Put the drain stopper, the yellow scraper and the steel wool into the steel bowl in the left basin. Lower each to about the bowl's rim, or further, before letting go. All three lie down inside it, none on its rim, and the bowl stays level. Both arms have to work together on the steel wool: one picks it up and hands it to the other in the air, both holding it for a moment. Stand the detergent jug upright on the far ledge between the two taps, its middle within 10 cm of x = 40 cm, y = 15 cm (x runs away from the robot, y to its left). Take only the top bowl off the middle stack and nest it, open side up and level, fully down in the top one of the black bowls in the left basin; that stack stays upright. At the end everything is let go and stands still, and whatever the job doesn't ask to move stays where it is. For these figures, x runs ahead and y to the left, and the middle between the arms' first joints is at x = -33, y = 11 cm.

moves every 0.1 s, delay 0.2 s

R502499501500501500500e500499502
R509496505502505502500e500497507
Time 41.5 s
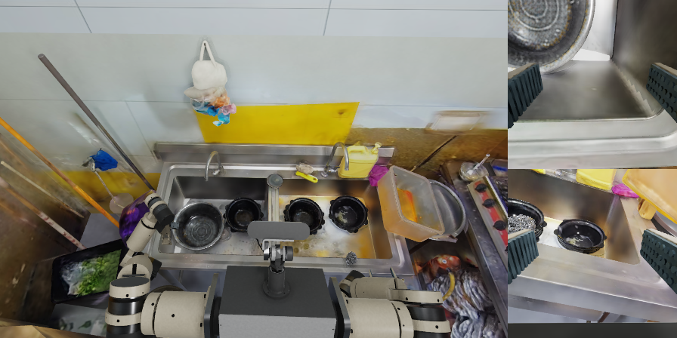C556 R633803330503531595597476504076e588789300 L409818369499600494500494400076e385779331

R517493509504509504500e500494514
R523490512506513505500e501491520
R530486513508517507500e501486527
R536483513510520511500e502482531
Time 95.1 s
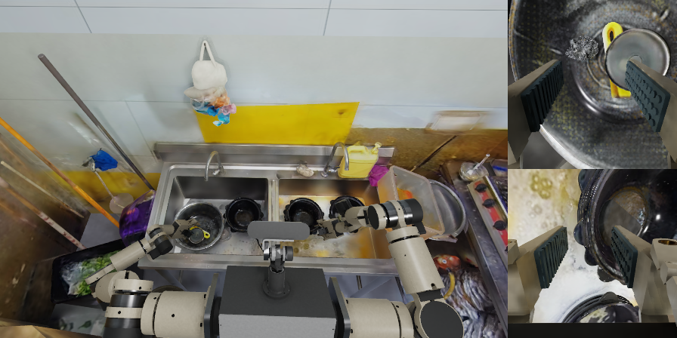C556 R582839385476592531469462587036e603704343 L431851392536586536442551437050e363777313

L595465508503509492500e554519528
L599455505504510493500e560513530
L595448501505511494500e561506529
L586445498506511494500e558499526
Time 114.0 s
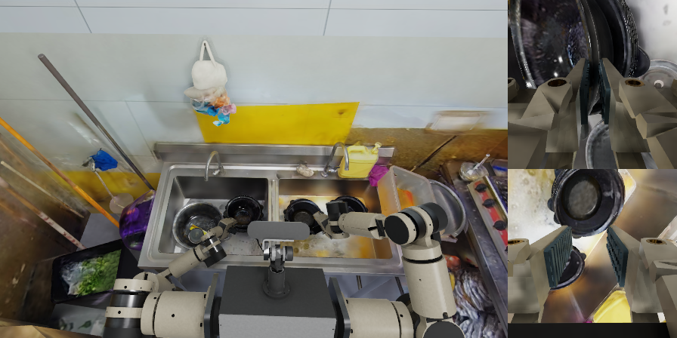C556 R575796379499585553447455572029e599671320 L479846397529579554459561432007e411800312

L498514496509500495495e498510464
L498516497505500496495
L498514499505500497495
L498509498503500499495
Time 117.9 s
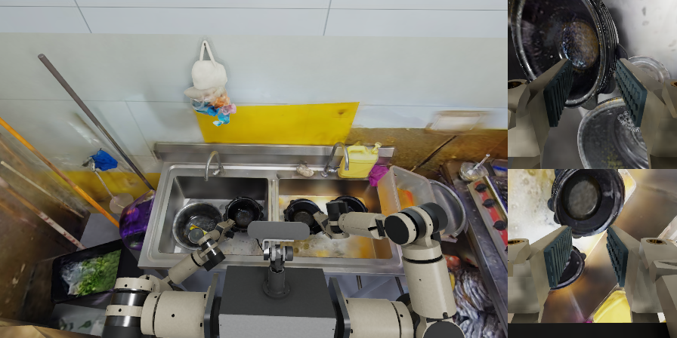C556 R575796379499585552448455572029e599671320 L475843391526582550457557429035e414802307

R517507514499510509500e502503503
R520503523501512511500e503503503
R525495534505513512500e503503503
R530486545509514512500e503504503
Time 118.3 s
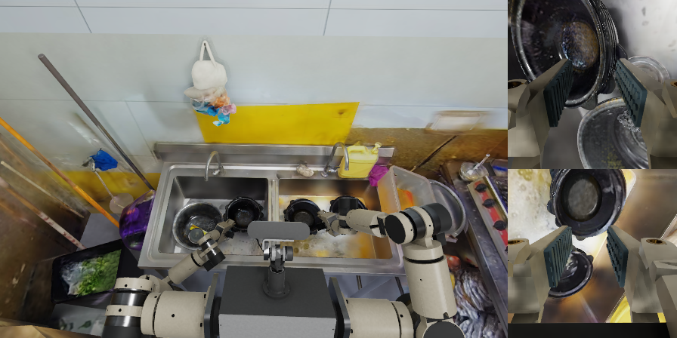C556 R581799385494586551465450579029e600672321 L475843391526582550457557429035e414802307

R532477551513513511500e505504504
R536470552515511509500e505503504
R538468547515510506500e504503503
R530470536513507505500e503502502
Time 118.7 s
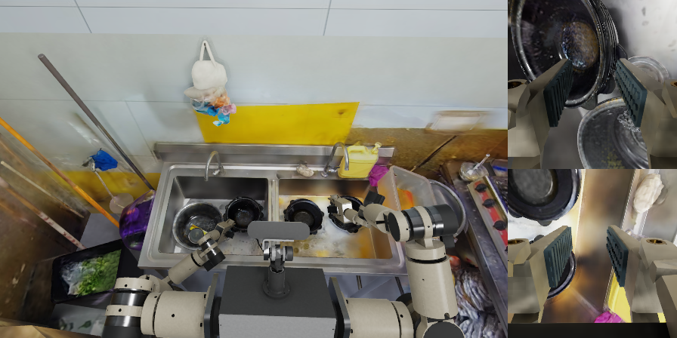C556 R596790406492573568490431572029e602674322 L475843391526582550457557429035e414802307

R519481520507504502500e502501501
R508493508503502500500e501500500
R501499501
hold
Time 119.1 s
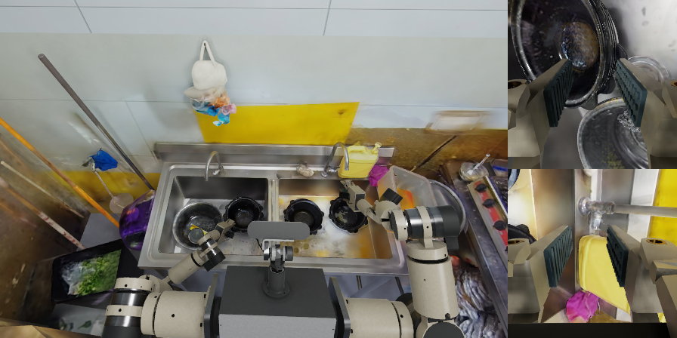C556 R604781416494563577498422563029e603674323 L475843391526582550457557429035e414802307

hold
hold
R502500503500500501500e503501503
R505500512503502503500e502507508
R511500522508504505500e499516514
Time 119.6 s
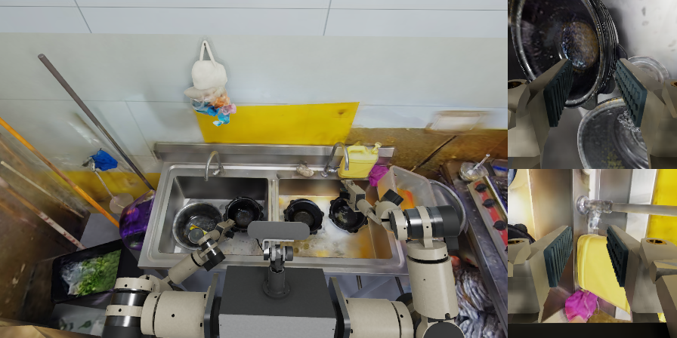C556 R605781416494563578498422563029e603675324 L475843391526582550457557429035e414802307

R518499529511505506500e497524519
R524494534514505505500e496529521
R527487536518505503500e496533521
R528482534520503501500e496535520
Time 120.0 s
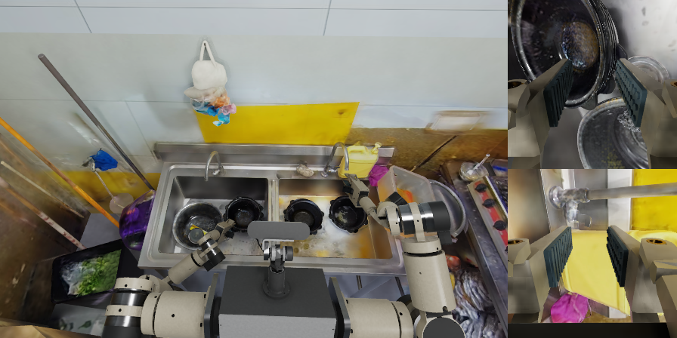C556 R611779427495550587508414550029e603683330 L475843391526582550457557429035e414802307

R527477528520502499500e496535517
R523474521520501498500e497532513
R516476514517499497500e498529511
R510480509513499497500e498522507
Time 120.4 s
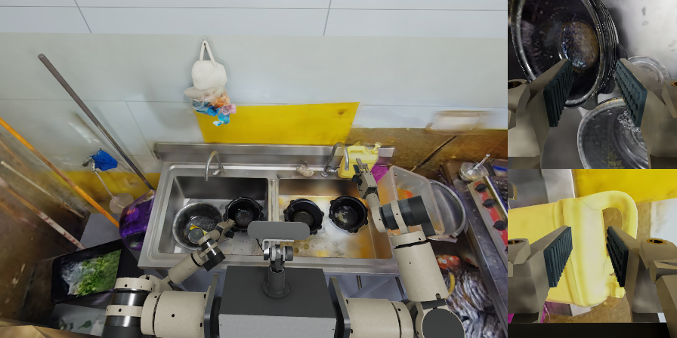C556 R623769441499520598510403520029e601697338 L475843391526582550457557429035e414802307

R505489504508500498500e498513504
R501498501e499505501
hold
hold
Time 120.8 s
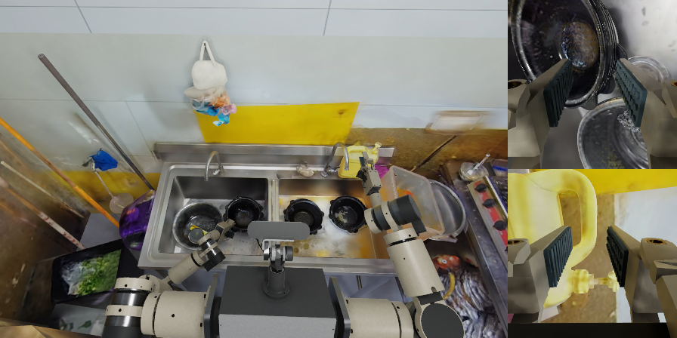C556 R627762444499503600506400503029e601706341 L475843391526582550457557429035e414802307

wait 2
R500500506
R499500512
R499501513
R500500507
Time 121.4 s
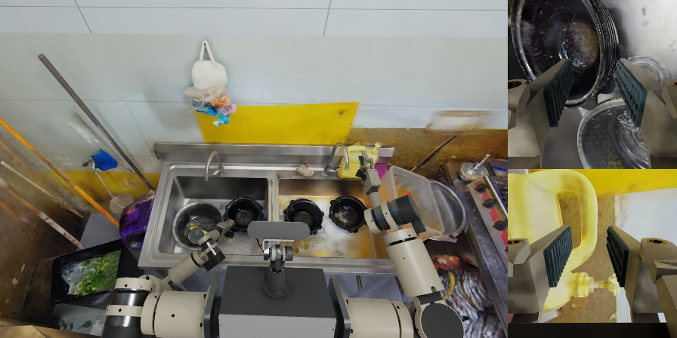C556 R627762447499503600505400503029e601706341 L475843391526582550457557429035e414802307

R500500507
R500500512
R499501513e509501503
R499501513e509502504
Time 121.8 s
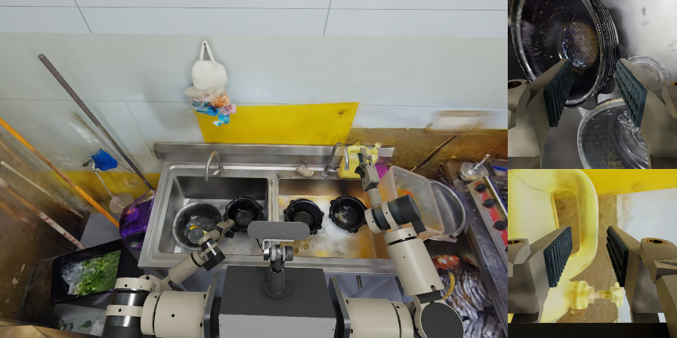C556 R627762451499503600505400503029e603708342 L475843391526582550457557429035e414802307

R500500513
R500500510
R500500504500500500471
R500500501500500500471
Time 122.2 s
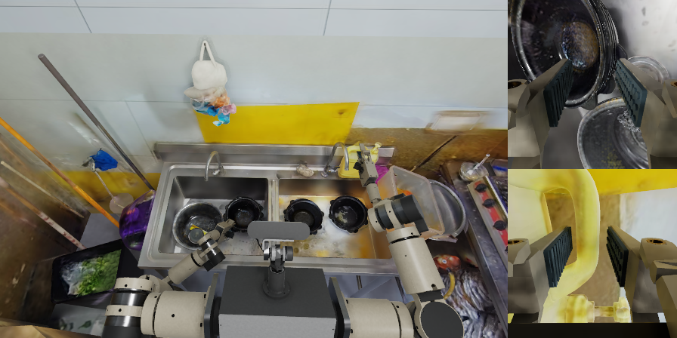C556 R627762457499503600505400503029e605709343 L475843391526582550457557429035e414802307

R501500500500500500483
R500500500500500500484
R500500500500500500484
R501494497
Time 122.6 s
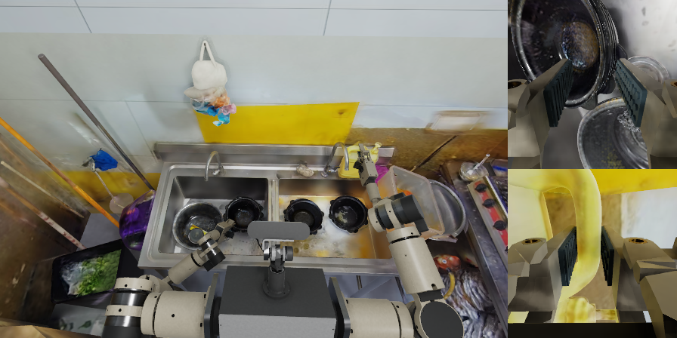C556 R627762457499503600505400503017e605709343 L475843391526582550457557429035e414802307

R501490494
R500487493
R501487493
R501490495
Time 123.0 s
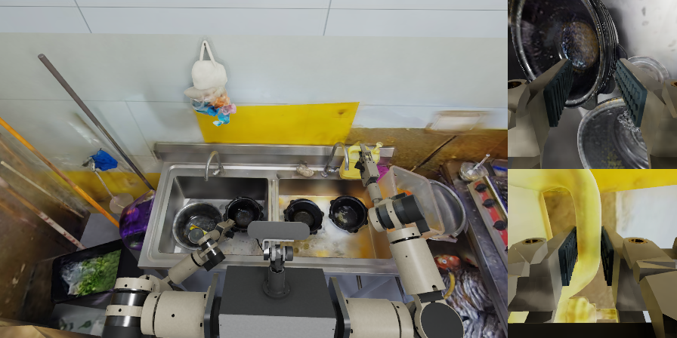C556 R627759454499504600505400504017e605706342 L475843391526582550457557429035e414802307

R501492493
R501491490
R501491489
R501491489
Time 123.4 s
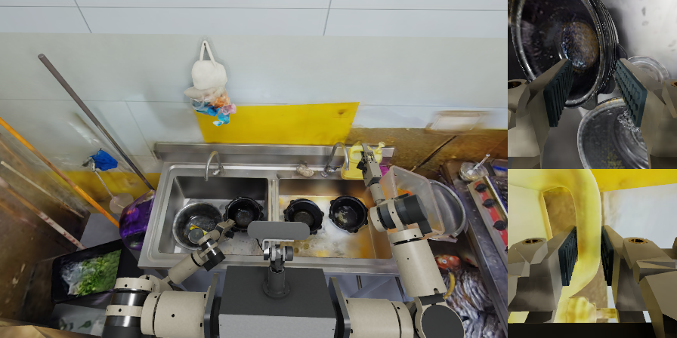C556 R628756452499504600505400504017e604702341 L475843391526582550457557429035e414802307

R501492489
R501495493
R500497498
Re504497500
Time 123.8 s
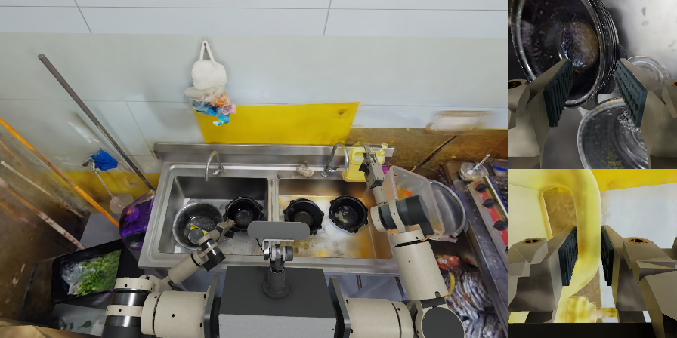C556 R628753447499504600505400504017e603699339 L475843391526582550457557429035e414802307

Re504497500
hold
hold
hold
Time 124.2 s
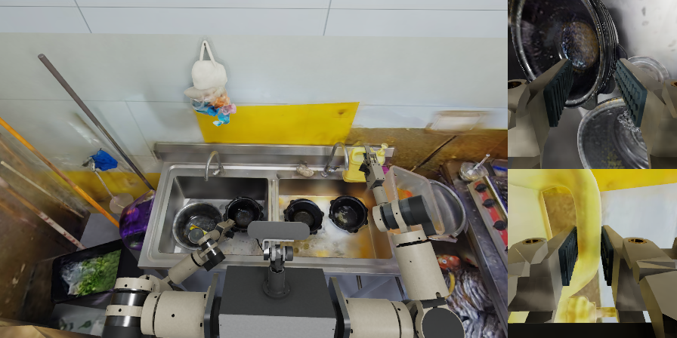C556 R628753447499504600505400504017e603698339 L475843391526582550457557429035e414802307

hold
R495504495499498500490e500500500
R483514482498493501490e496502500
R470523466496489504490e492506500
R463529454494487506490e490506499
R460526449494486507490e490507499
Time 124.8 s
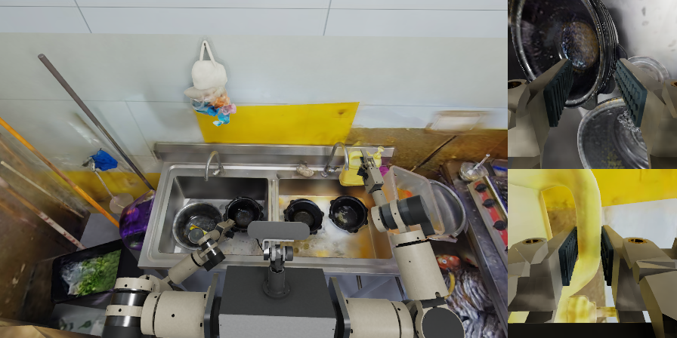C556 R622757441491506599507400506017e602699339 L475843391526582550457557429035e414802307

R468521454494489507490e491506499
R480512470496493505490e494504499
R493505489498498502490e498501499
R499502498
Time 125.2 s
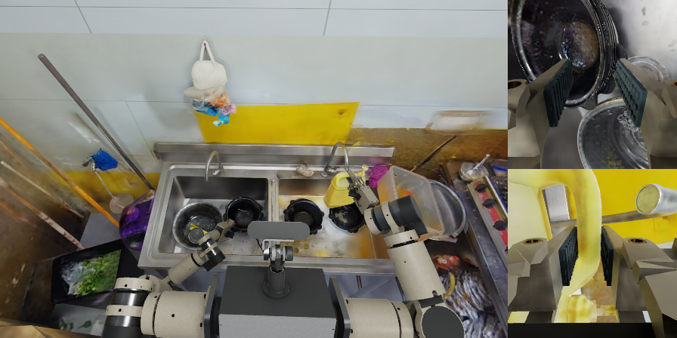C556 R607766422472511595515402516017e598701338 L475843391526582550457557429035e414802307

hold
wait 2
R491501501500498500490e500500500
R469505502501494499490e501500501
R443507503503490499490e501501502
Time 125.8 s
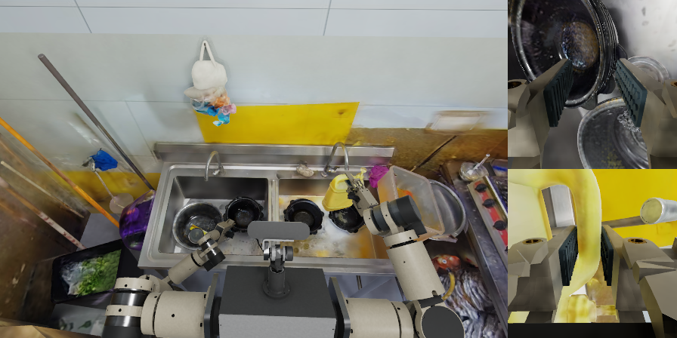C556 R604767420470512595515403517017e598701339 L475843391526582550457557429035e414802307

R425502503506487499490e501503503
R417492502509486500490e502503503
R420482502511488500490e503502504
R431475502511491501490e503501503
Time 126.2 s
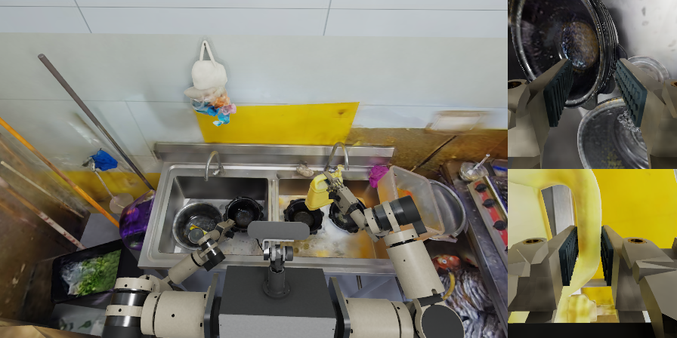C556 R573767423453504588510401510017e598702339 L475843391526582550457557429035e414802307

R448473503510494501490e503501503
R471482502507497500490e502500502
R490492501e501501501
hold
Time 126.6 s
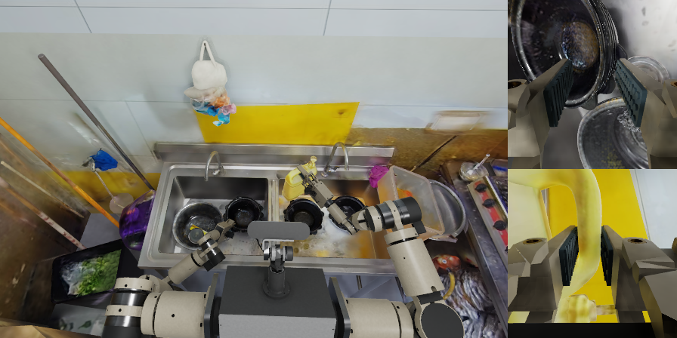C556 R551758424445493583509400498017e599702340 L475843391526582550457557429035e414802307

hold
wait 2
R496500500e499501500
R487500502501500500490e497504501
R476499504503500500490e495509502
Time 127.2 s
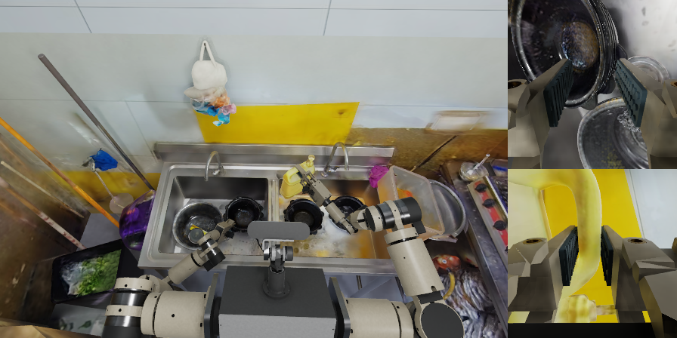C556 R549757425444492583509401496017e599703341 L475843391526582550457557429035e414802307

R466498506504501500490e493513503
R459496508504502500490e491516503
R457493509504504500490e490518502
R458491512503506501490e489520502
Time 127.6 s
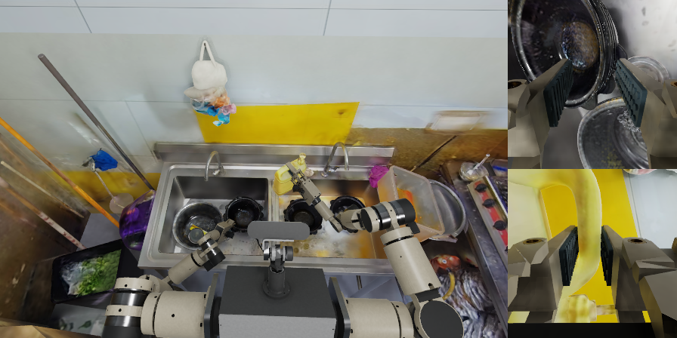C556 R538756428445488583509401491017e597707341 L475843391526582550457557429035e414802307

R460490515502507502490e489523501
R468491518500508501490e489523501
R477492522498510501490e489523500
R486494525496511501490e489523499
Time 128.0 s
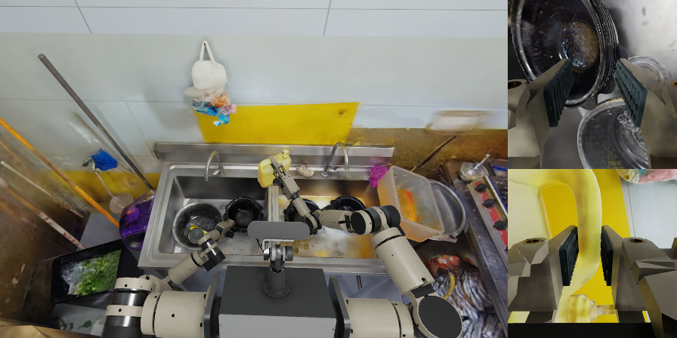C556 R520752435454484587508401486017e593716342 L475843391526582550457557429035e414802307

R495501526494511500490e490522498
R504506526493511500490e491522498
R510512524492510500490e492520497
R513514522492509499490e493517497
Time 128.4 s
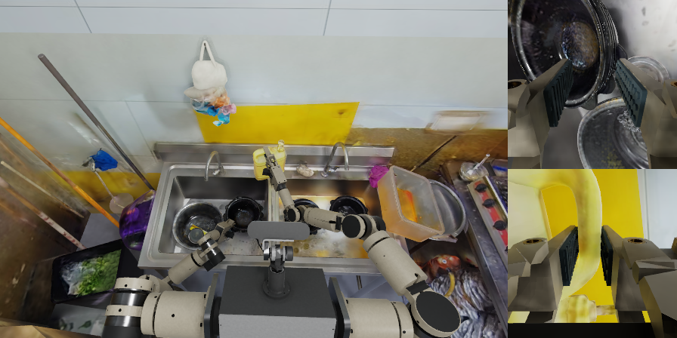C556 R516751446469491595506401492017e588725342 L475843391526582550457557429035e414802307

R512515516493507499490e494514497
R510514511494505499490e496510498
R506509506497503500490e498506499
R503503502e499502499
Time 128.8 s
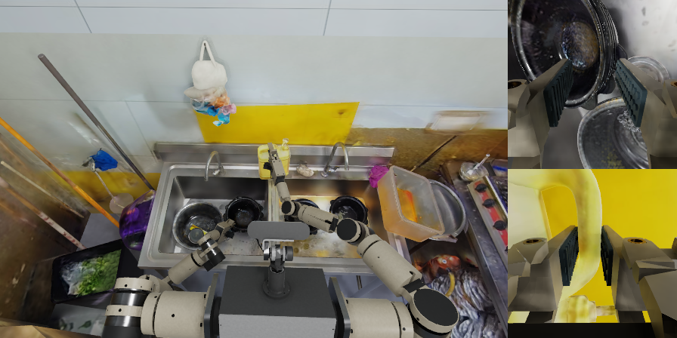C556 R522757455482503598504400504017e586732341 L475843391526582550457557429035e414802307

R500501500
hold
hold
hold
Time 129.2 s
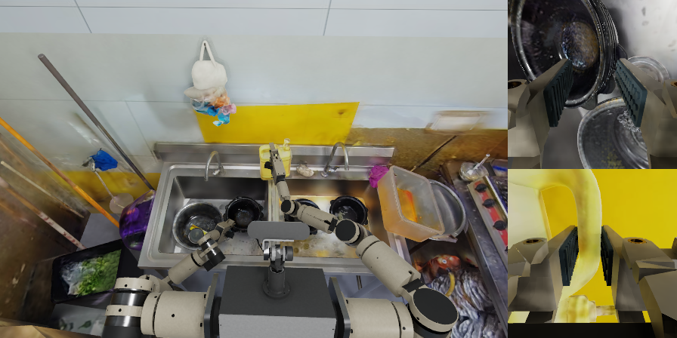C556 R523758456483503599505400504017e585733340 L475843391526582550457557429035e414802307

hold
R499505498502499501490
R498511497504500502490
R498514497504500502490
R498510497503500502490
R500507499
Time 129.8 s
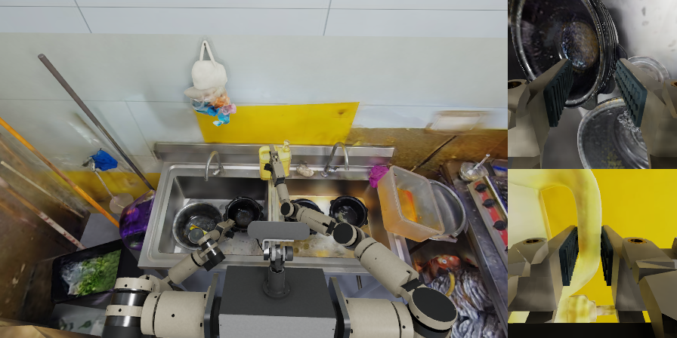C556 R522762455483498598508400499017e583738339 L475843391526582550457557429035e414802307

R499507500
R500504500500500500514
R500502499500500500513
R500500500500500500511
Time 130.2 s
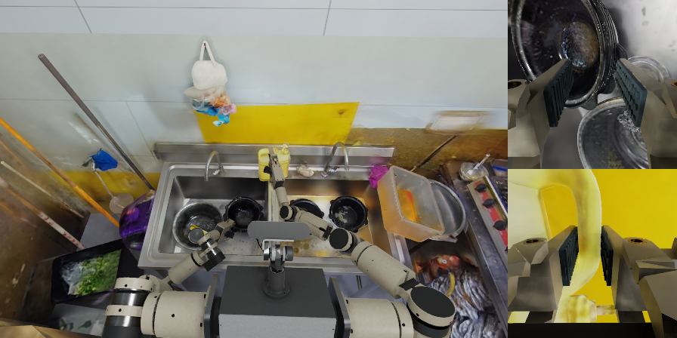C556 R522764455483497599508400498017e581743337 L475843391526582550457557429035e414802307

hold
hold
hold
hold
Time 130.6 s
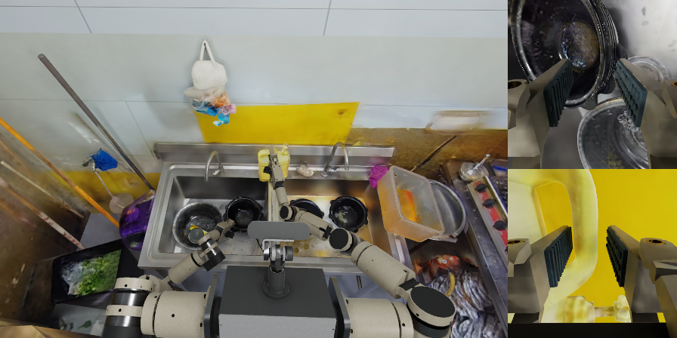C556 R522764454483496599508400498028e582742337 L475843391526582550457557429035e414802307

R501501494
R503501489
R504500488
R502500487
R502501490
R503501490
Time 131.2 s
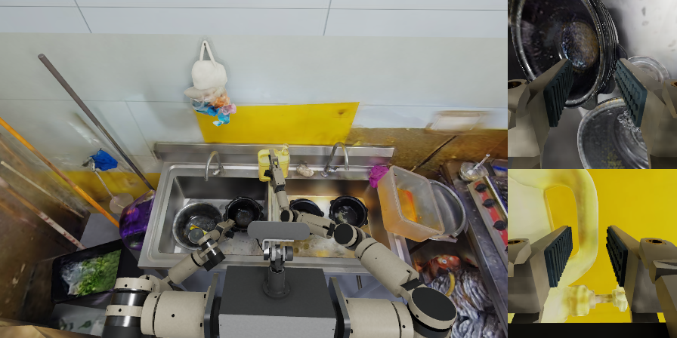C556 R523764449483496598508400498028e586738340 L475843391526582550457557429035e414802307

R503500488
R502501487
R502500489
R502500490e509500505
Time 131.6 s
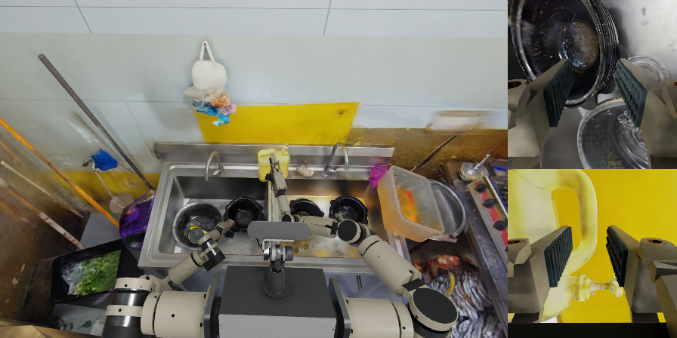C556 R524764444483496598508400498028e588736342 L475843391526582550457557429035e414802307

R502500494e508503504
R502496496499500500517
R501490495500500500517
R501487495500500500510
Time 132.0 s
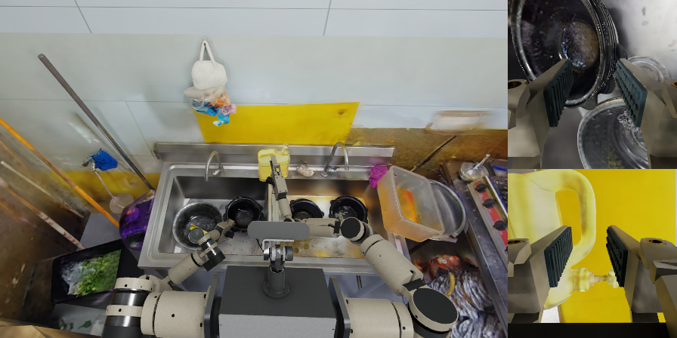C556 R525764440483497598507400498034e591734343 L475843391526582550457557429035e414802307

R501488494
R502488495
R502487495
R501490496
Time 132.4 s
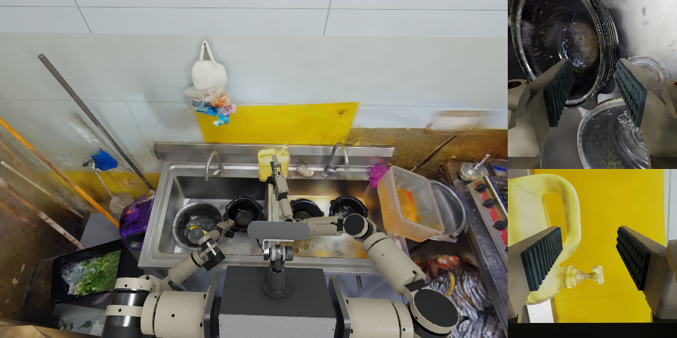C556 R525759438483497598507400498045e593730344 L475843391526582550457557429035e414802307

R500496498e504502502
Re503505502
hold
hold
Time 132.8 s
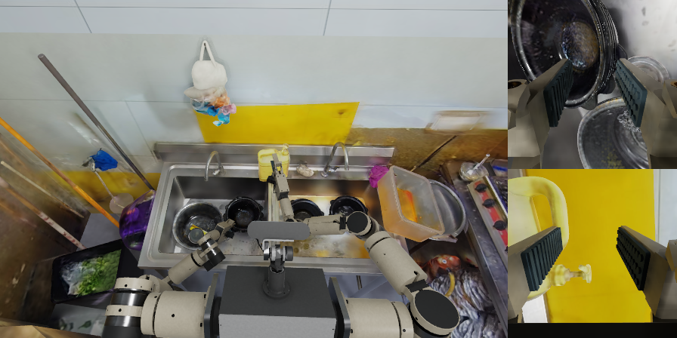C556 R525756437483497598507400498045e594728345 L475843391526582550457557429035e414802307

hold
hold
hold
hold
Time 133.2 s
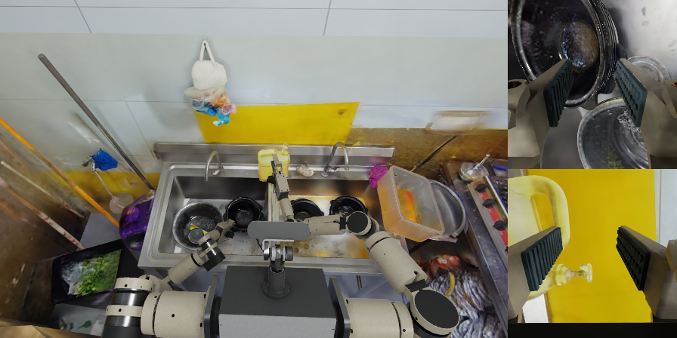C556 R525756437483497599507400498045e594728345 L475843391526582550457557429035e414802307

hold
hold
hold
hold
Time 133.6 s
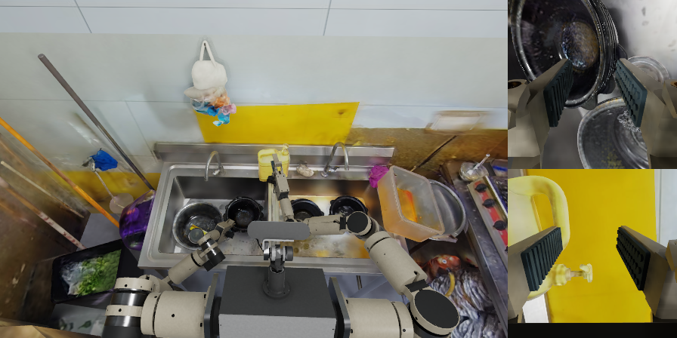C556 R525756437483497599508400498045e594728345 L475843391526582550457557429035e414802307

hold
hold
hold
hold
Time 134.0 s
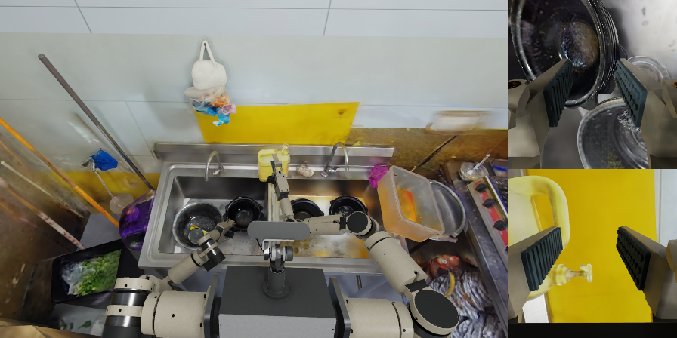C556 R525756437483497599508400498045e594728345 L475843391526582550457557429035e414802307

done
